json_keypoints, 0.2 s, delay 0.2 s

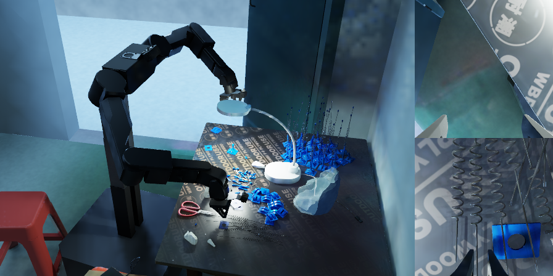R 521 -308 26, 18 1 -98, 9 -100 1, 11. L 338 385 73, 25 -11 -96, -42 -91 0, 59. Camera 880 -1461 1204, -29 77 -56, 94 35 0
{"right": {"points": [500.2, -308.5, 144.1, 520.0, -292.3, 25.9, 522.6, -323.1, 26.1]}, "left": {"points": [308.2, 398.8, 188.1, 321.3, 349.4, 72.5, 354.8, 421.3, 72.8]}}

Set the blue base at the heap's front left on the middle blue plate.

{"right": {"points": [501.8, -303.6, 141.8, 522.1, -287.3, 23.6, 524.7, -318.3, 23.9]}, "left": {"points": [307.9, 398.5, 188.1, 320.8, 348.8, 72.5, 354.7, 421.4, 72.8]}}
